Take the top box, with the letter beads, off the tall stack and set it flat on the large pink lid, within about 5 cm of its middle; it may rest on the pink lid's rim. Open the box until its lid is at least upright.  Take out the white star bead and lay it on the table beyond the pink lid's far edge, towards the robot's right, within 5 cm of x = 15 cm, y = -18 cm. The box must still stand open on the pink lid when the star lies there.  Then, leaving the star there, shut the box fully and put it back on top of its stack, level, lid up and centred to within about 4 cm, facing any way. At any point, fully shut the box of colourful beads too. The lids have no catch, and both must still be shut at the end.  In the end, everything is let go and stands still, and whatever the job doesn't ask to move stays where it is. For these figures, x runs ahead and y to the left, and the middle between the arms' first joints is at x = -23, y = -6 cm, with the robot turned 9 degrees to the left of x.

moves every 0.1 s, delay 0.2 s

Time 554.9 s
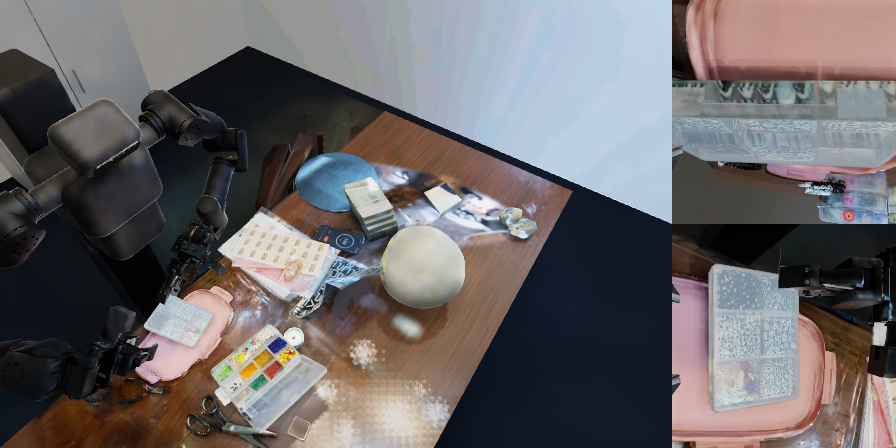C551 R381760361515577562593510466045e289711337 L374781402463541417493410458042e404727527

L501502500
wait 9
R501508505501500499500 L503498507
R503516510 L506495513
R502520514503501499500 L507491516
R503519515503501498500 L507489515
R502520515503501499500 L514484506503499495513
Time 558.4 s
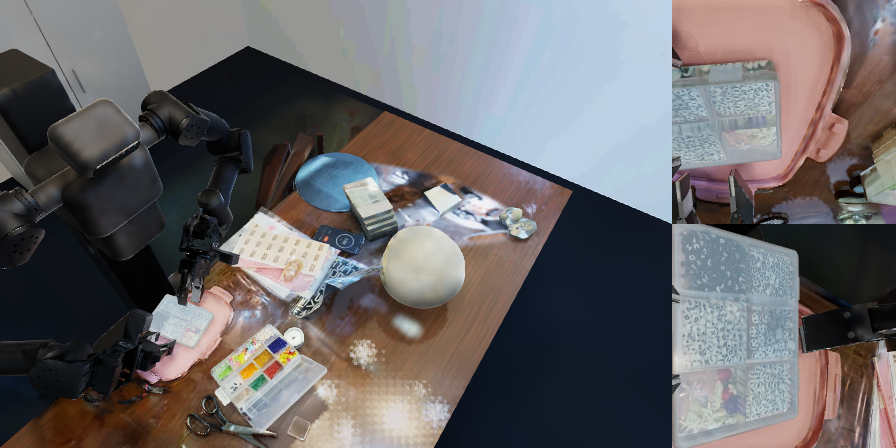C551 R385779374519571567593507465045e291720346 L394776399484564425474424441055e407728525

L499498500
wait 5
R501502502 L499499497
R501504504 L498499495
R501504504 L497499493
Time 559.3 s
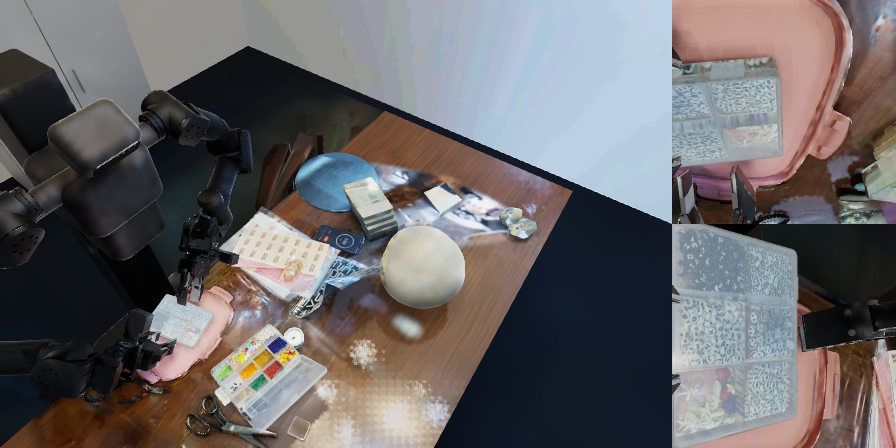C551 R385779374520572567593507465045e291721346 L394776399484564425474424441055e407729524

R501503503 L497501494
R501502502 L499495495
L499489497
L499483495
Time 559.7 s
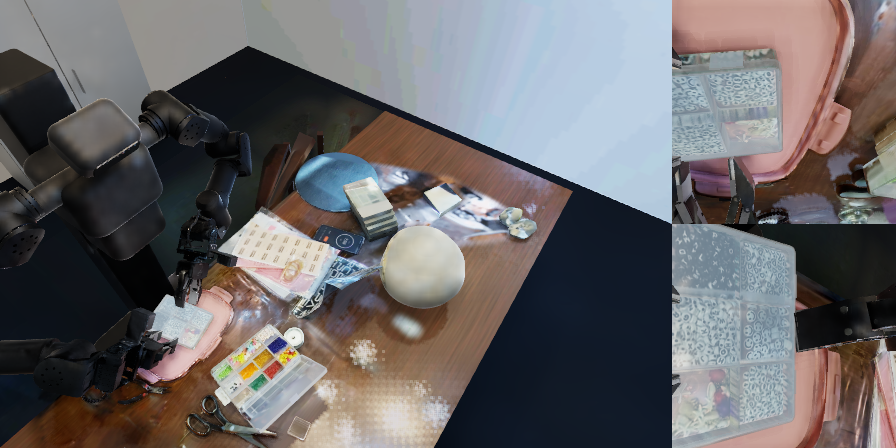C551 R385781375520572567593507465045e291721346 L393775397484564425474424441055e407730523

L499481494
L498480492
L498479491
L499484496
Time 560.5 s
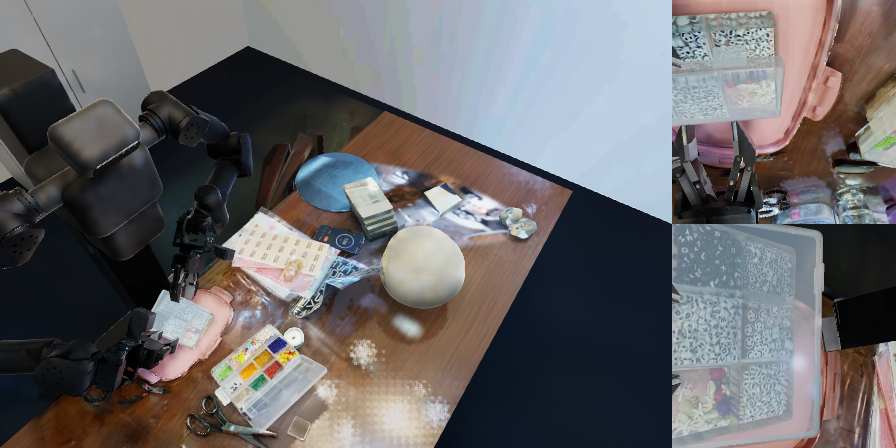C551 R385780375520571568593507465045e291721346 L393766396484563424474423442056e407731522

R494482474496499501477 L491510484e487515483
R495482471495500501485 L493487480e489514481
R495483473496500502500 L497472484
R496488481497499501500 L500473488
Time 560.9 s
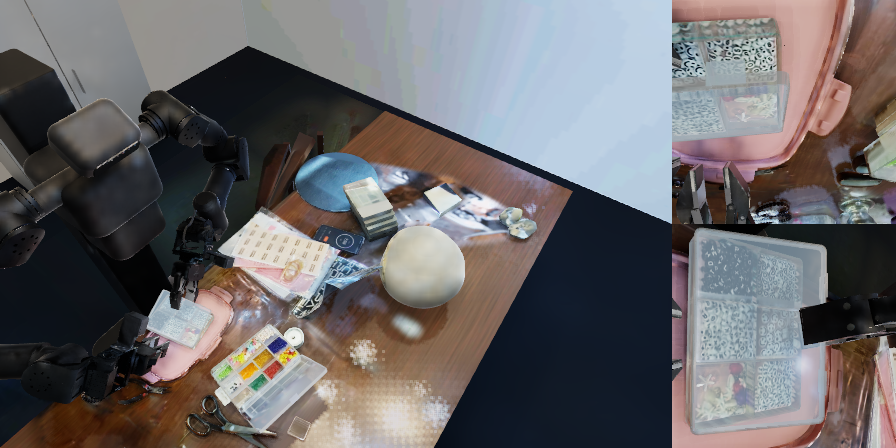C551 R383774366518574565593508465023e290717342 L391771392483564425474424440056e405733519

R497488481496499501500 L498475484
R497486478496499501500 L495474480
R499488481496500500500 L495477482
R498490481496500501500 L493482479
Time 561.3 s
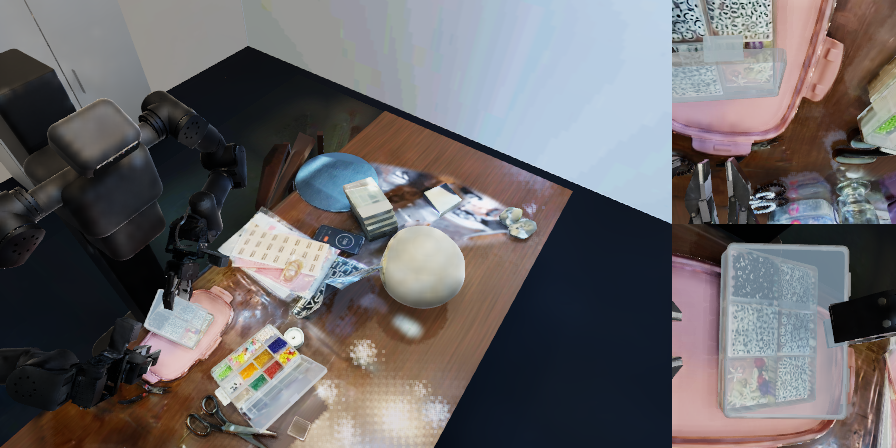C551 R382769358516577562594508466023e289713339 L390760386484564425474424440056e403737512

R496489479496499502500 L491483473
R498491482496500501500 L492485476
R499491481495500501500 L492491475
R497490479495499502500 L490495470
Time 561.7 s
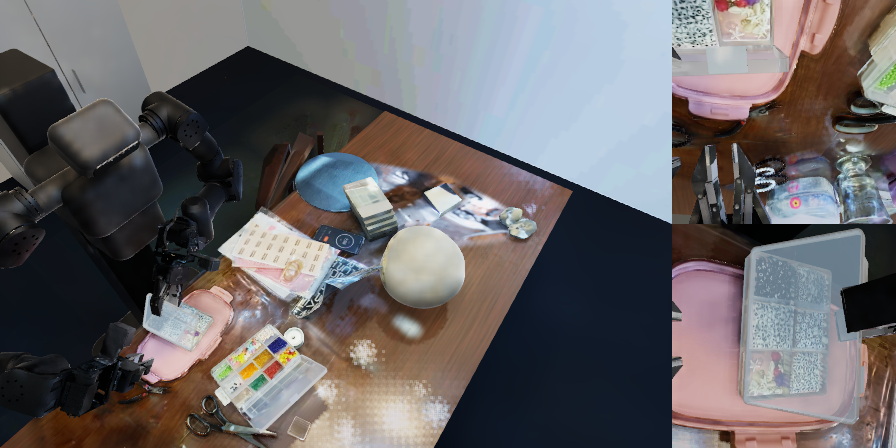C551 R381766351515580558593508465023e289710336 L387753378483563425474423441056e401741501

R499491482496499501500 L491495475
R499491481496500501500 L491500475
R497489477495500502500 L489505470
R498492482495500501500 L490503478
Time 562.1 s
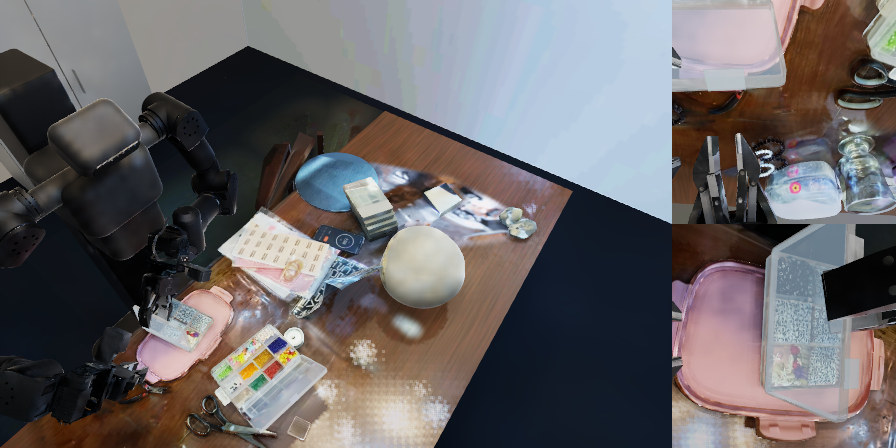C551 R380763345512583554594508466023e290706333 L384752368484564424474423441056e399744490

R498491481495500501500e501484489 L491507480e509500482
R497489477495499502500e501480487 L490512476e511499479
R498492481496499501500 L495500496500500500486
R500496492 L502485518500500500486
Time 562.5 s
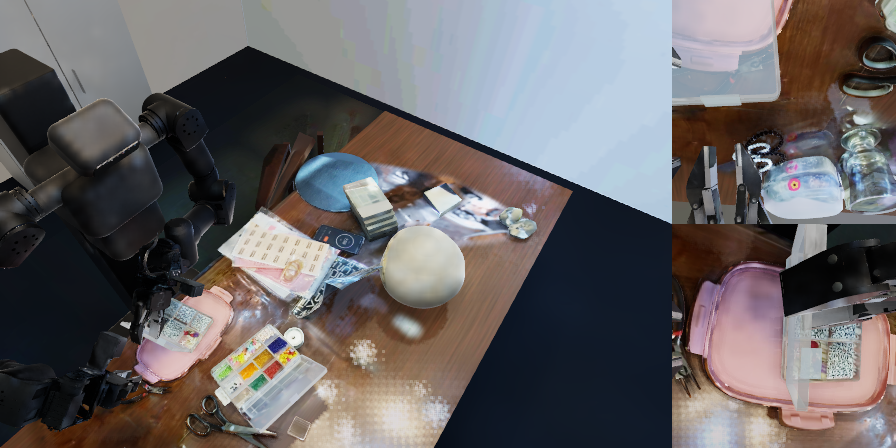C551 R379759337510587549593508465023e290702330 L380756358484564424474423441056e399744484

L504486520500500500491
R506492510496500502500 L503498522499500502500e514496525
R512485522492500503500e511491488 L503507530498501503500e515493537
R516479527491497502500e516492486 L503510533498501502500
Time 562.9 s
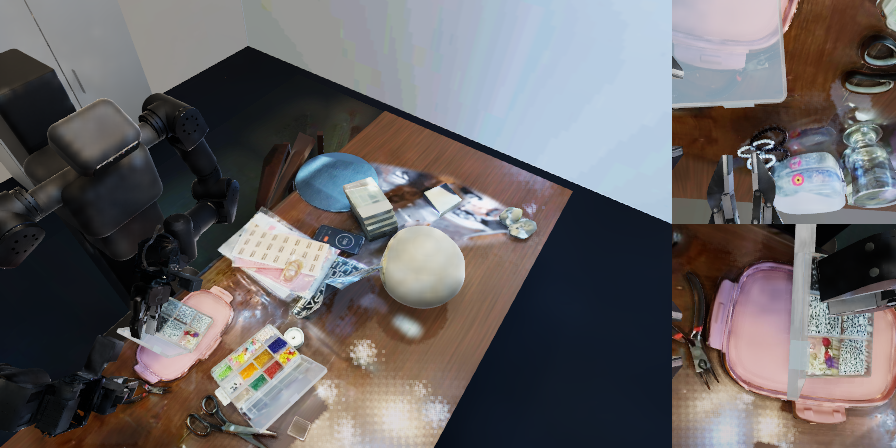C551 R379758336509588546593509464023e292700328 L381751365482562424476422442043e402743489

R515481525490497503500 L503510533498501503500
R517481527491497502500 L502511535498501504500
R519481529492497501500 L503511534499501504500
R519487529492498501500 L502511534499501504500
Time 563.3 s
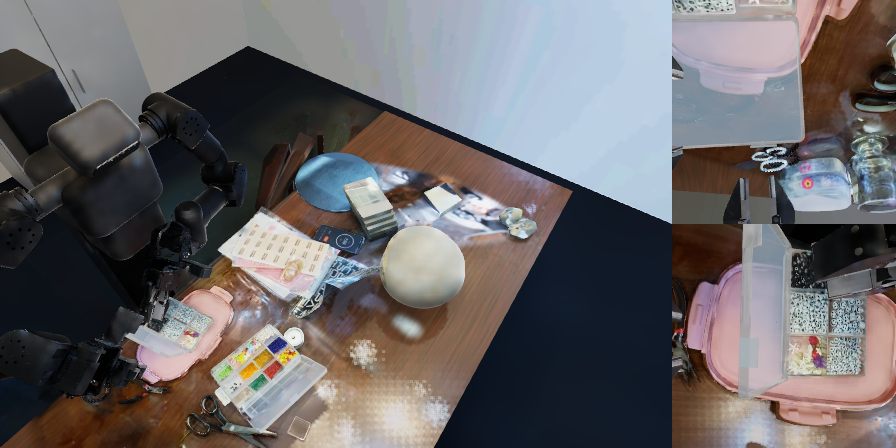C551 R384752346503594534593510464023e300701324 L382755378478558421478418446043e406739504

R519491532492497501500e545507490 L503511535498501503500
R517494533493497501500e547501489 L503512534499501503500
R516497530493497501500 L503512534499501503500
R516502532493497502500 L503512535498501504500
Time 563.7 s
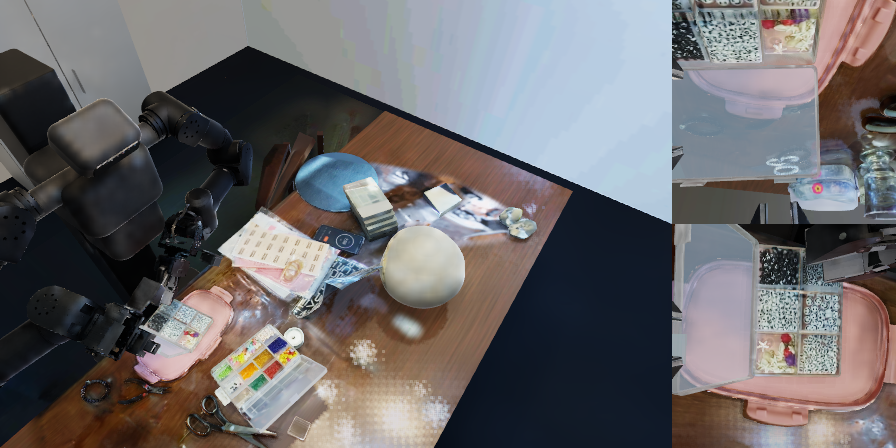C551 R390750358500597522593509464023e317705322 L382759392474554420482416450043e410730520

R514504532493497502500 L502513535499501504500
R512508525494497501500 L502513535499502503500
R511512520494498501500 L503511535499502503500
R508515519495499502500e543491504 L503512534499501503500e507471521
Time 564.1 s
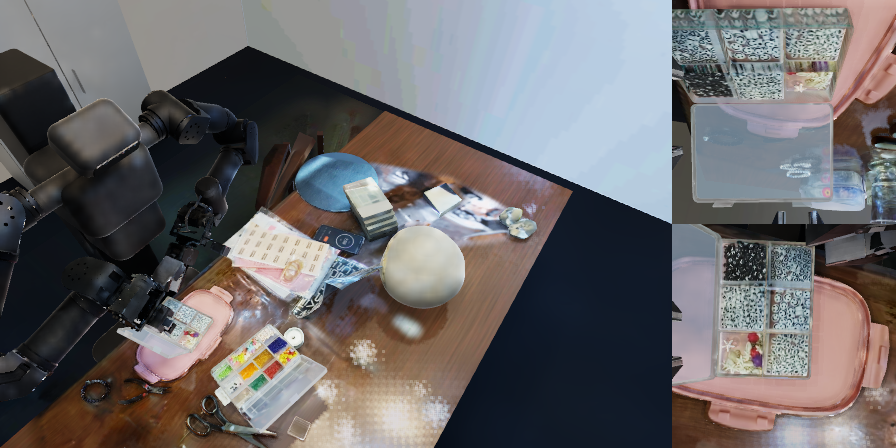C551 R395752370497599513593508465023e337705321 L383762405469548418486412454043e414719532

R505520513496498501500e529496505 L503513534499501503500e507471518
R503523507496498500500 L502514535500501504500
R499524506 L503513531500501503500
R499517505 L502509521
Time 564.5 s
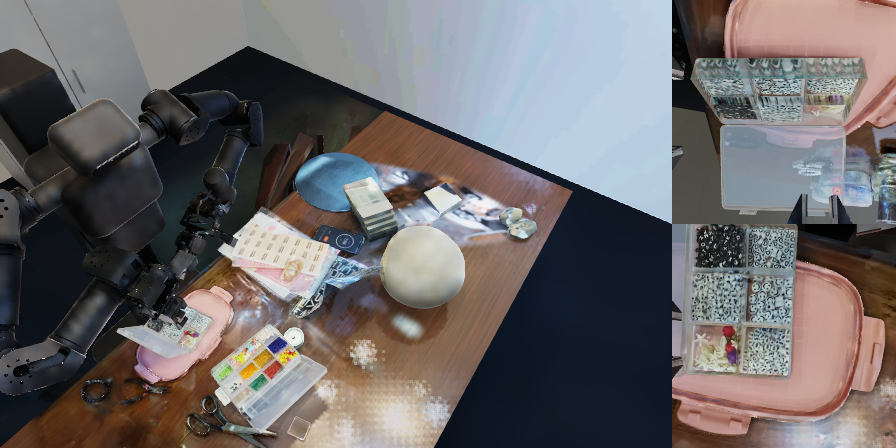C551 R398761376496600507594507465023e348704323 L384766419465543417490410457043e418708540

R498515503500500502500 L502505509
R499515502e502504503 L501502502
R498515503e501504503
R499511502
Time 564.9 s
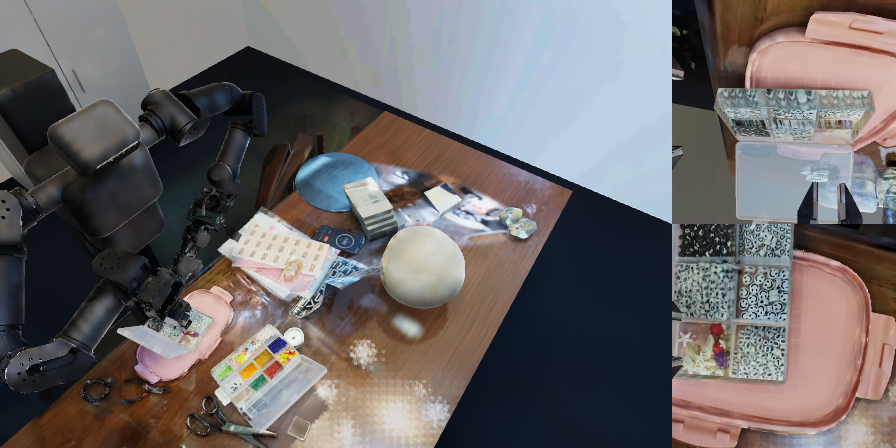C551 R397768377494600506594508466023e349707325 L384768424464543417491410457043e420702542

R498509502499500501500
R498508501
R500506501
R500505501
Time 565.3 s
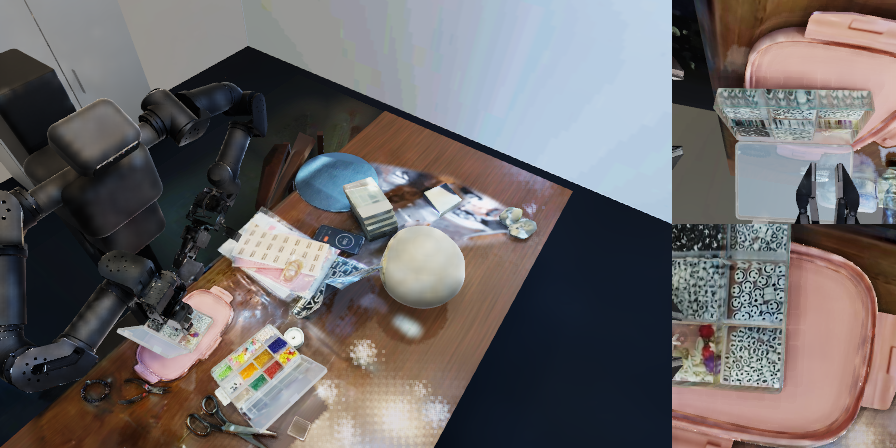C551 R397772378494600505594508466023e349709326 L384768424464543417491410457043e420702542

R500505501
R500505501
R499505501
R500502501
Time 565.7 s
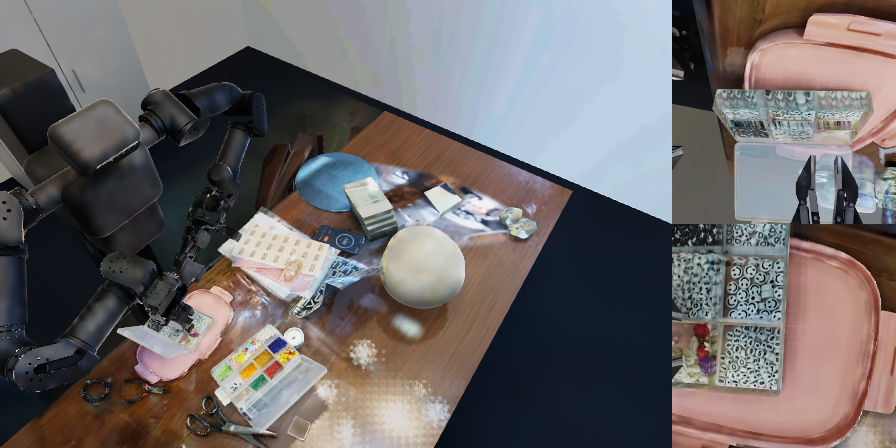C551 R397774378493600505594508466023e349710327 L384768424464543417491410457043e420702542

hold
hold
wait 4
R499507494500504500477
R498515488499507500477
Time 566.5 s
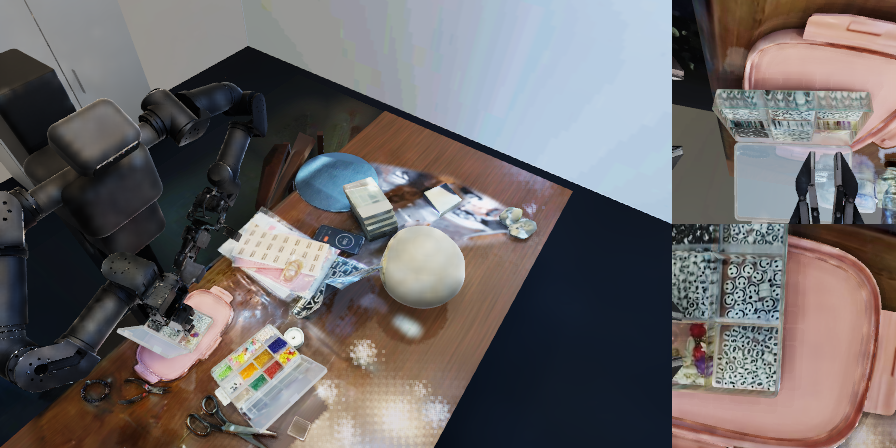C551 R397774378494600505594508466023e348711327 L384768424464543417491410457043e420702542

R496512490500505501488
R495511495
R497513496
R496510497
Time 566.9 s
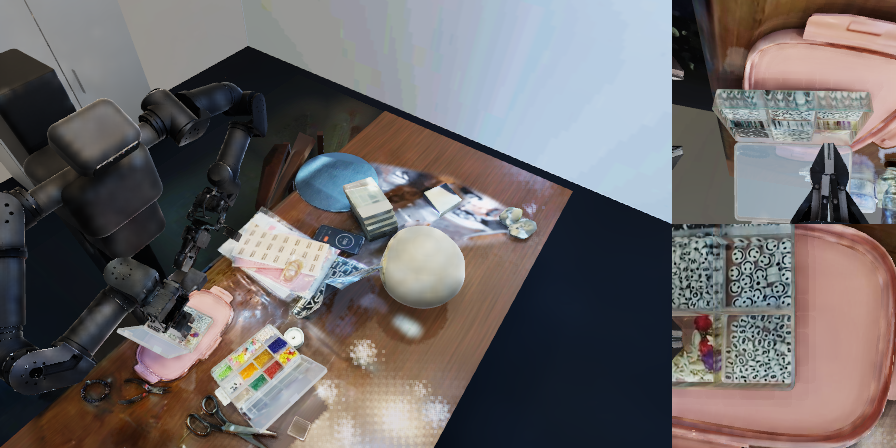C551 R397779375494600506592507460000e344713328 L384768424464543417491410457043e420702542

R497506498
R499504499
R498504499
R499504499e495507505
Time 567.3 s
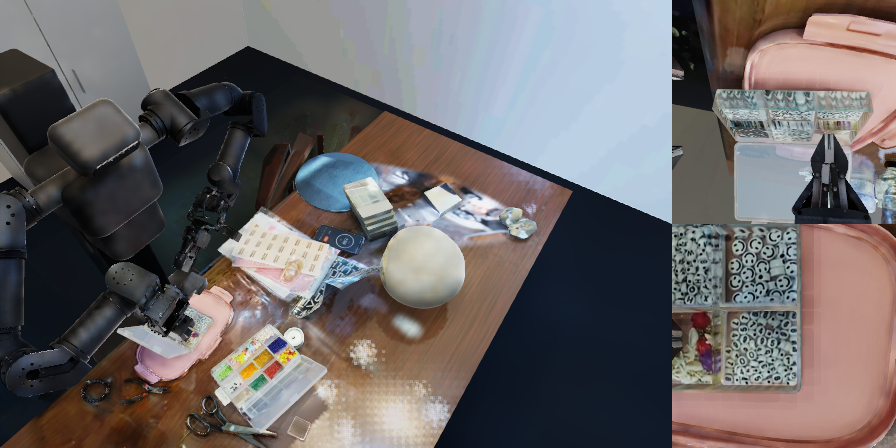C551 R396782374494600506591508460000e342715328 L384768424464543417491410457043e420702542

R501503499e496507505
R502503500
R505501501
R506500501
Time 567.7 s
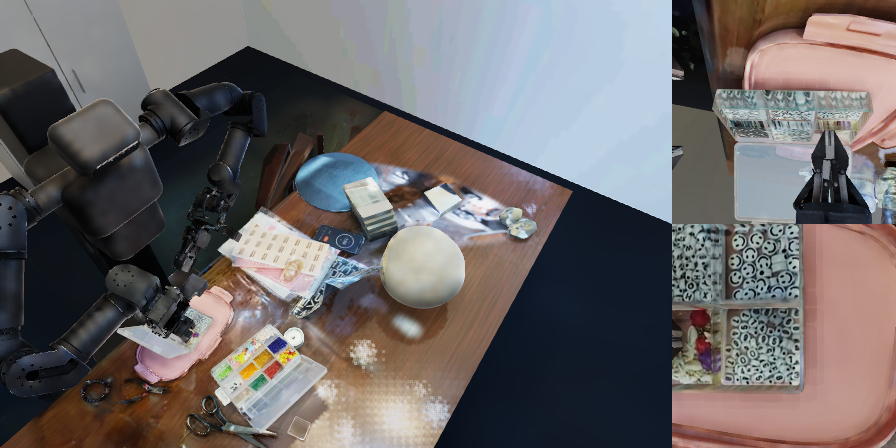C551 R397783374494600506591508460000e341716329 L384768424464543417491410457043e420702542

R504500500
R502498499
R501496499
R500494499499501500522
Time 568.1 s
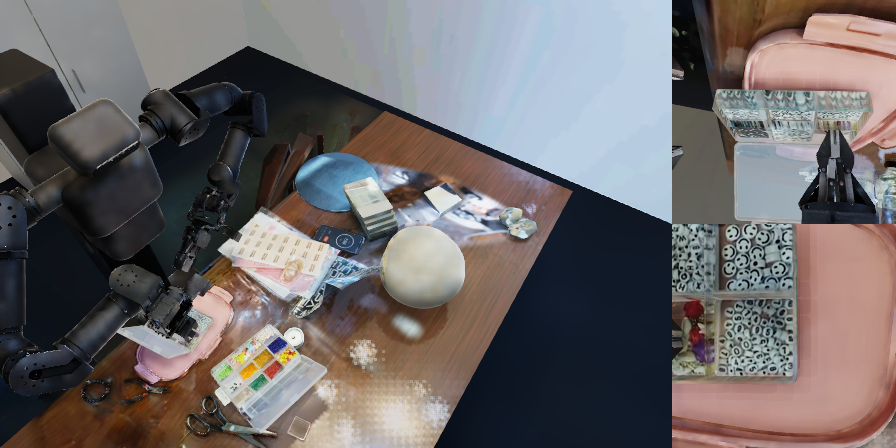C551 R398783374494600506591508460000e342716330 L384768424464543417491410457043e420702542

R499494499499501500522
R500496501500499500517e499501500
R501498500500499499505
hold
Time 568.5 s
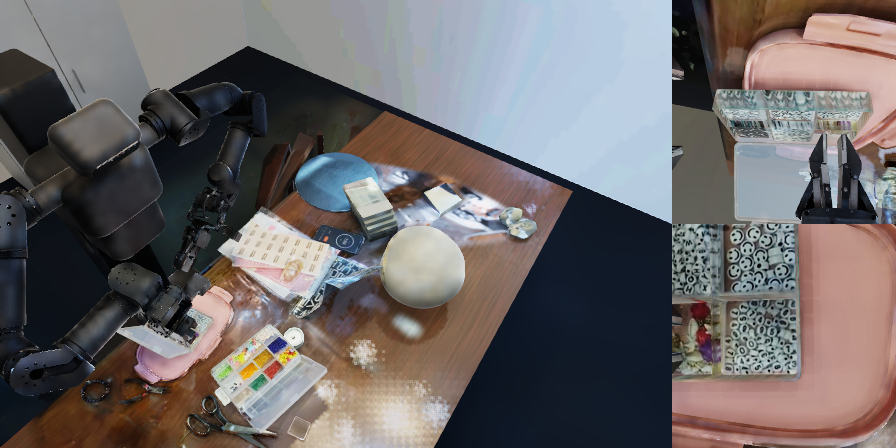C551 R398781374494600505591508460021e343716329 L384768424464543417491410457043e420702542

hold
hold
hold
hold
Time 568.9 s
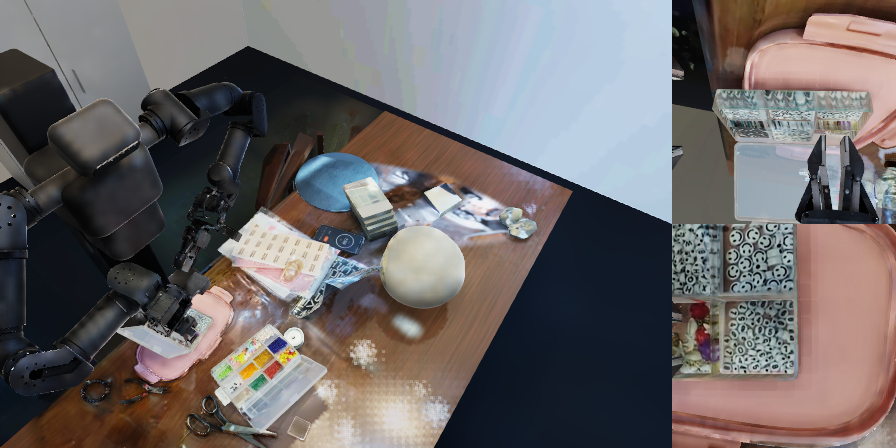C551 R398781374494600505591508459022e342716330 L384768424464543417491410457043e420702542

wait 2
R498503500
R497504500
R496504500
R498504500
R499505500
R499504500
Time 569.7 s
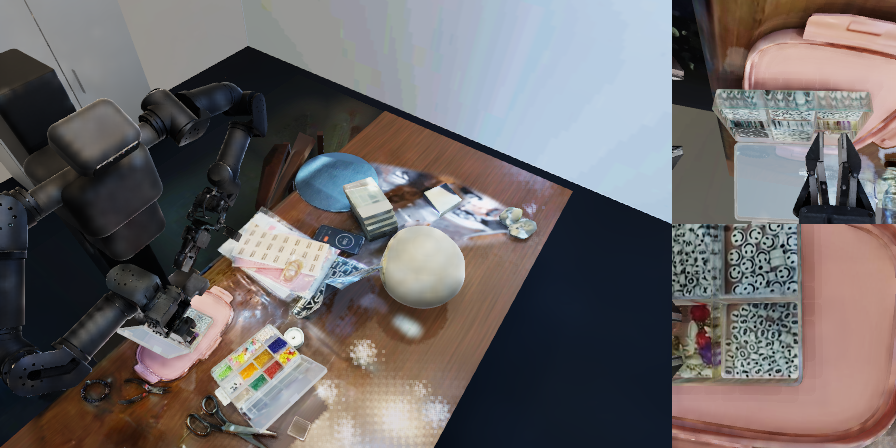C551 R397782374494600505591507460022e341717330 L384768424464543417491410457043e420702542

R499504500
R500505500
R500504500
hold
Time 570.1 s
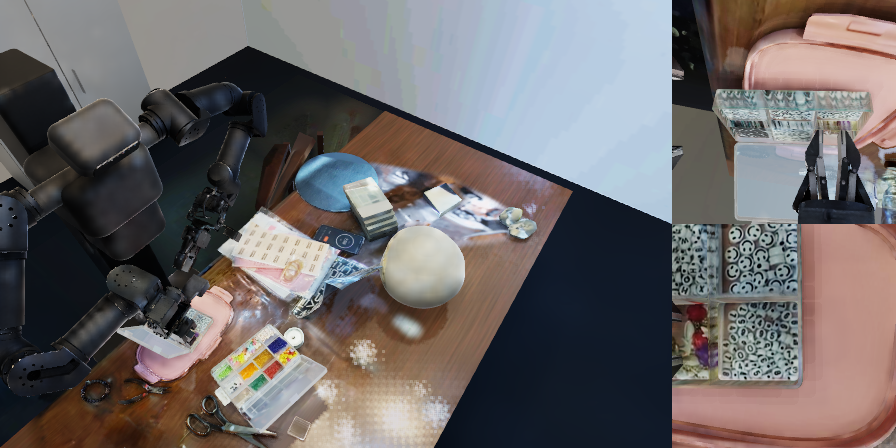C551 R397784374494600505591507460022e340718330 L384768424464543417491410457043e420702542

hold
hold
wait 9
R499500500500500501486
R499499500500500501486
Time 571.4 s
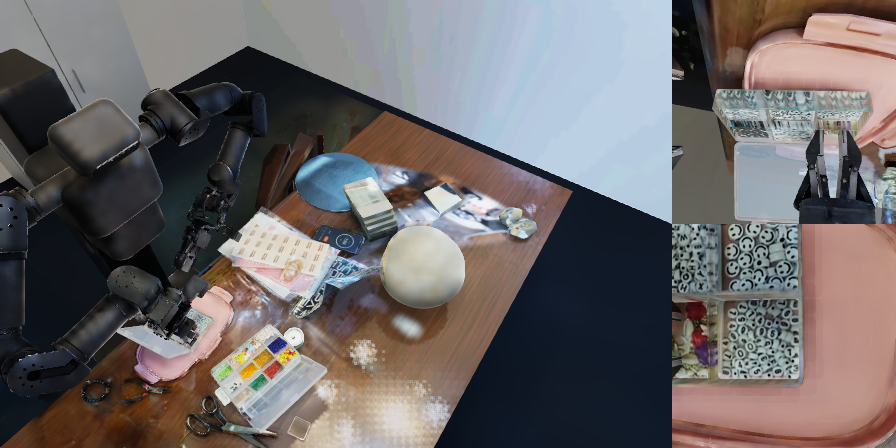C551 R397784374494600505591507459023e340718330 L384768424464543417491410457043e420702542

R500499500500500500491
hold
R501496501
R502493502
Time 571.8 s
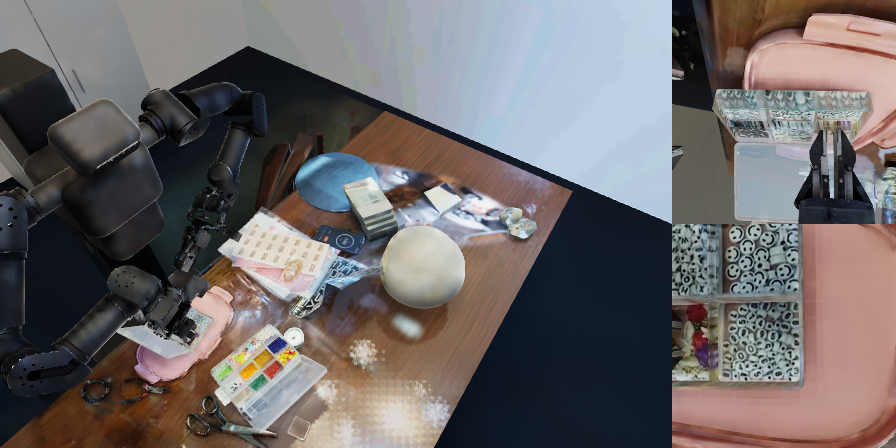C551 R397784374494600505591508460012e341717330 L384768424464543417491410457043e420702542

R505476503
R507462505
R509473503
R506490500
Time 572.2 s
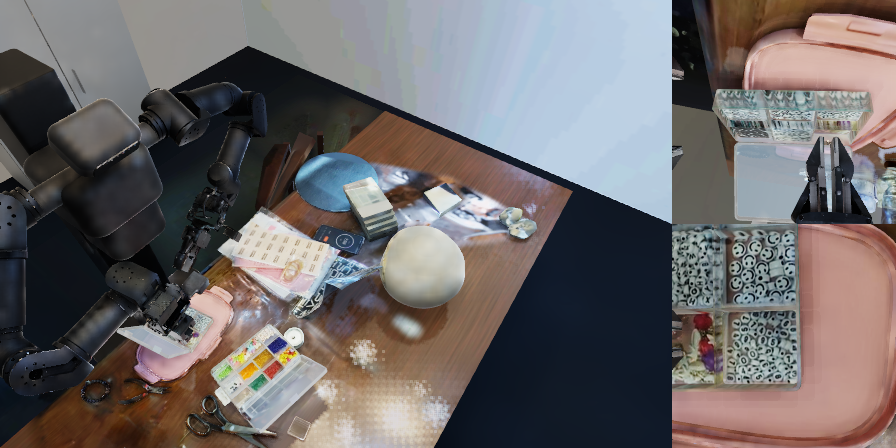C551 R397776375492600506591510459012e344715329 L384768424464543417491410457043e420702542

R501498500
hold
hold
R512497492502501498500
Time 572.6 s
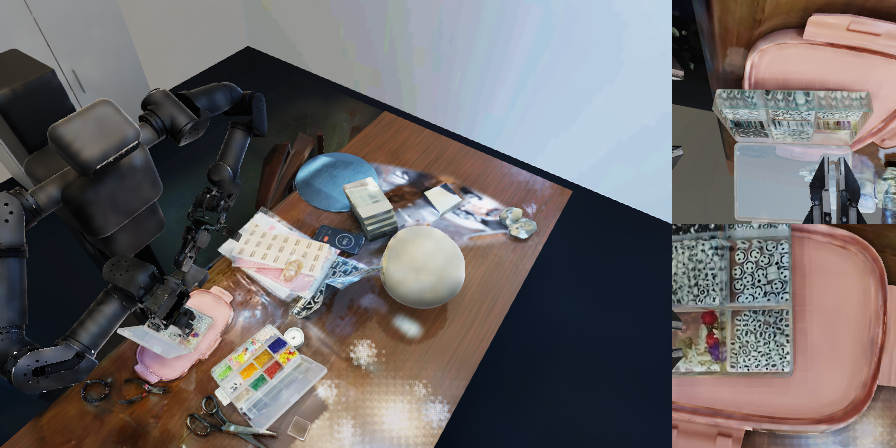C551 R398774375494600505591508459012e346713328 L384768424464543417491410457043e420702542

R524495483503502495500
R524496479503504495500
R522497479503503496500
R525496476503503495500
R521497479502504496500
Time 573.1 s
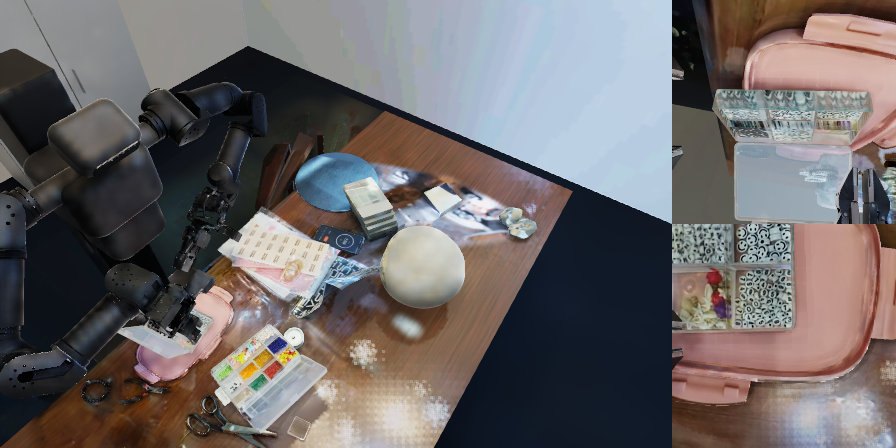C551 R408771369500599510591504459012e343713327 L384768424464543417491410457043e420702542

R512500474501504497500
R507501468501502498500
R497504462499503500500e481490490
R489506462498503501500
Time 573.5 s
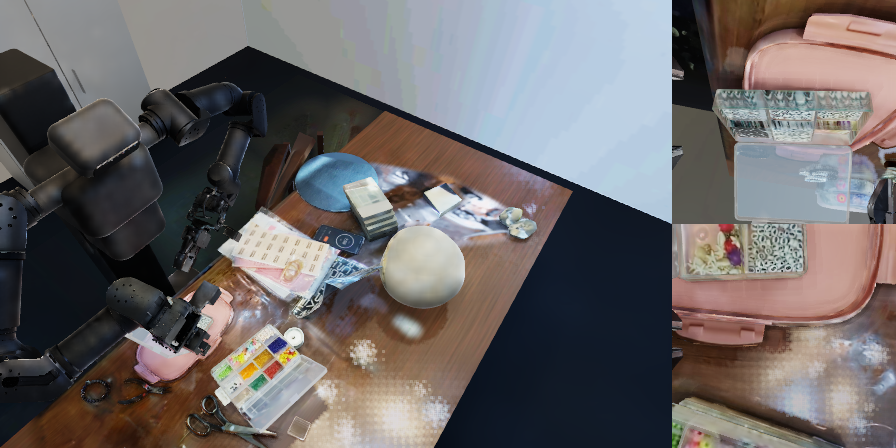C551 R415771359506599513590500456012e338713326 L384768424464543417491410457043e420702542

R488505470498502501500
R490514476
R490523480498501501500
R491530485
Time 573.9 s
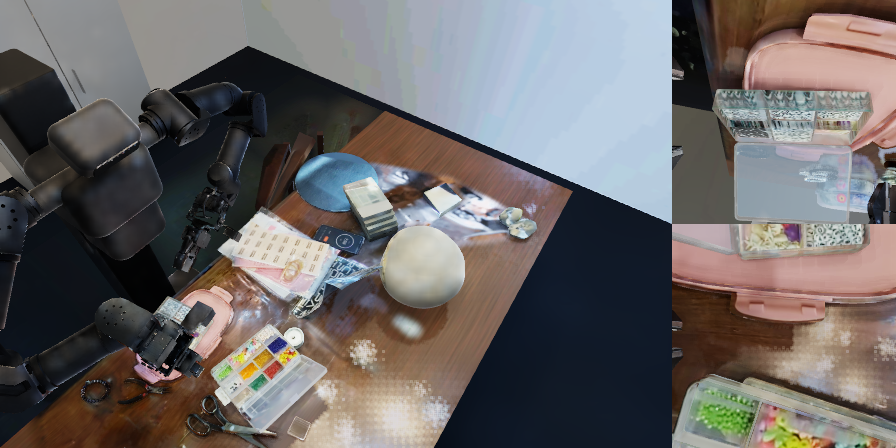C551 R412774347506599511589499454012e332710324 L384768424464543417491410457043e420702542

R495533492
R496526498
R497518501
R499509501501500501512
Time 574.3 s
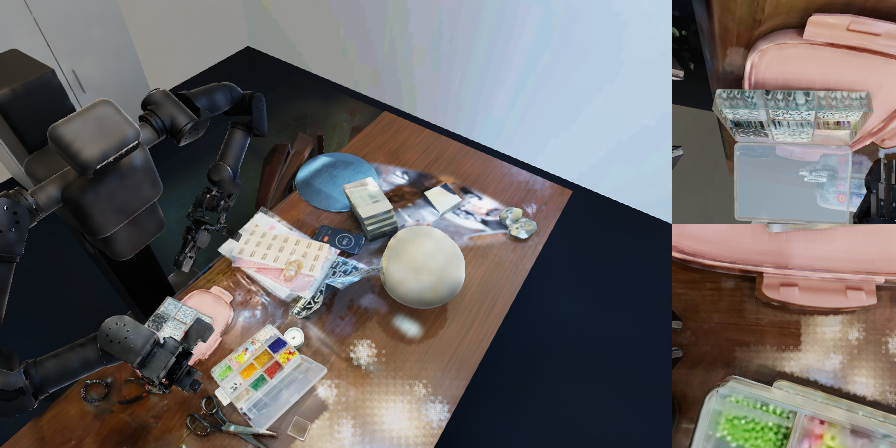C551 R410785343505599509588499453012e329712325 L384768424464543417491410457043e420702542

R499504501501500501512
R500501500500500500508
hold
hold
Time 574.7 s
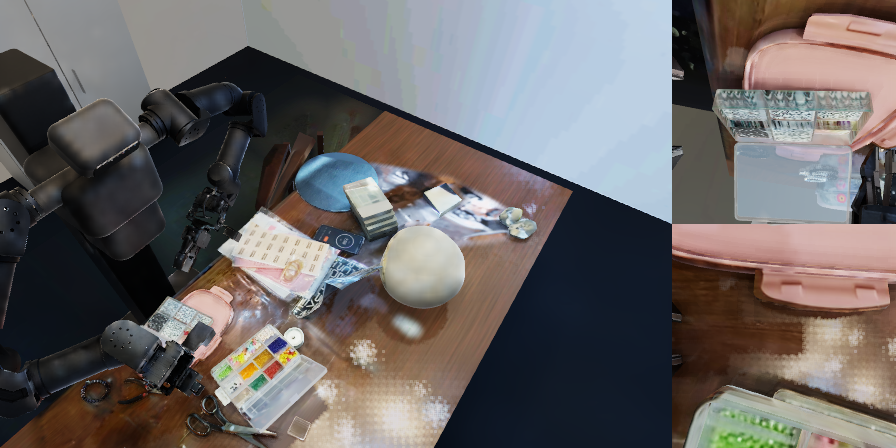C551 R410787343505599509588500453022e329713325 L384768424464543417491410457043e420702542

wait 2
R500491500
R500482500
R501476498
R502475497
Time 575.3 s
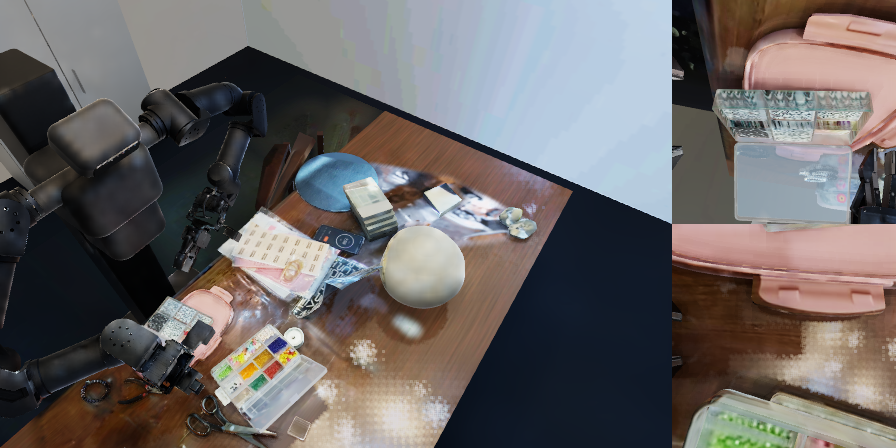C551 R410784344504599510588501453022e329712325 L384768424464543417491410457043e420702542

R507468497500508496523
R511460497500516494523
R513456499501517493515
R515456500501517492500
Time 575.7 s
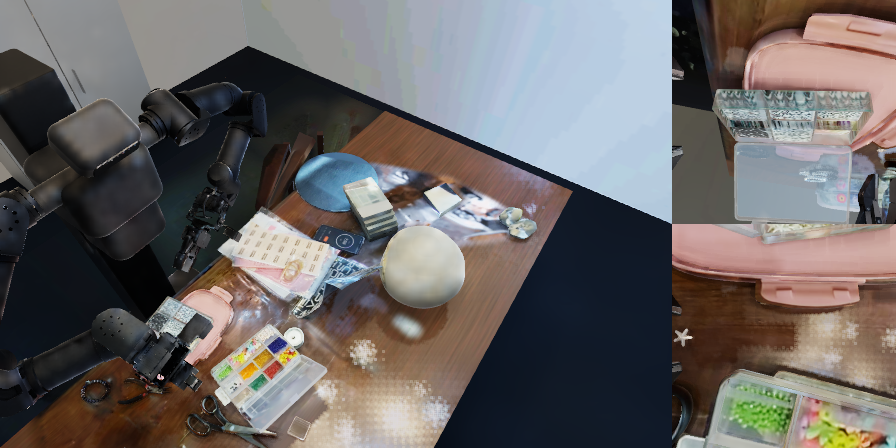C551 R411772343509599509582498443041e330710323 L384768424464543417491410457043e420702542

R510473500500510495500
R506490502
R501498501e500504502
Re499504502
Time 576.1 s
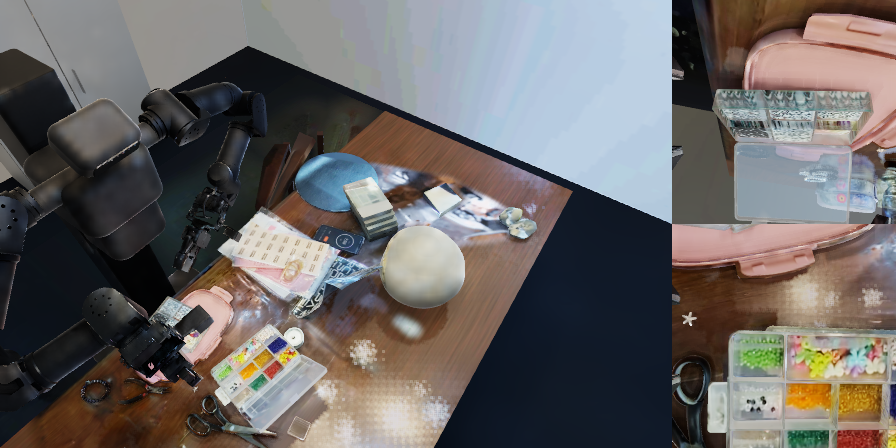C551 R415761343517598508572493431044e333709323 L384768424464543417491410457043e420702542

hold
hold
hold
hold
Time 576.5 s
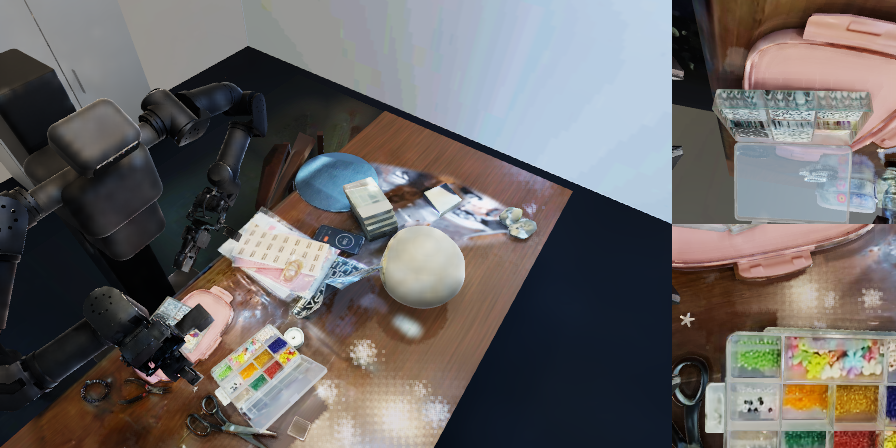C551 R415761343517598508572493431044e334710323 L384768424464543417491410457043e420702542

R514495499499501501540
R528490500499502502540
R538485501498502501534
R527489500498501500515
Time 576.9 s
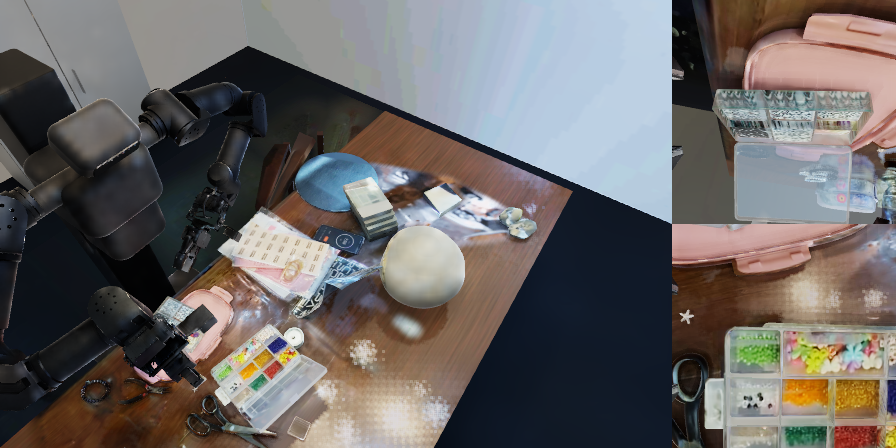C551 R419760343514599507571495430075e339709324 L384768424464543417491410457043e420702542

R526489500498501500505
R531488500498502501500
R538485500497503501500
R526489500
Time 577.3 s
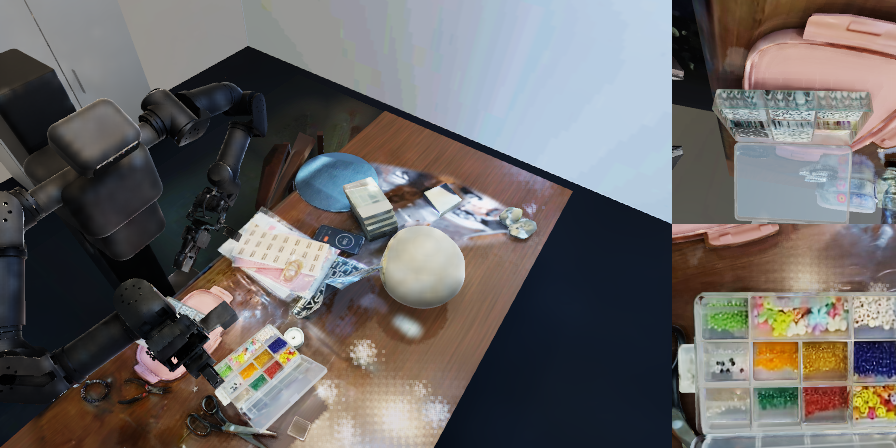C551 R431756343513599504569494428090e352706325 L384768424464543417491410457043e420702542

R526489501498501501500
R530488501498502502500
R537485501498502501500
R525489501e525482508
